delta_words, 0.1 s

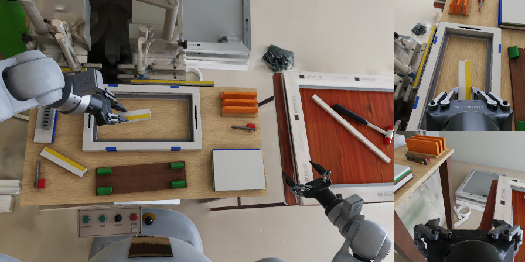R 475 910 157, -29 60 75, 93 0 36, 102. L -69 792 263, 49 86 10, 20 0 -98, 26. Camera 1068, 15 95 27, 99 -16 0

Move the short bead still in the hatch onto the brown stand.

L right 12 up 6 near 36 cw 1 close 26
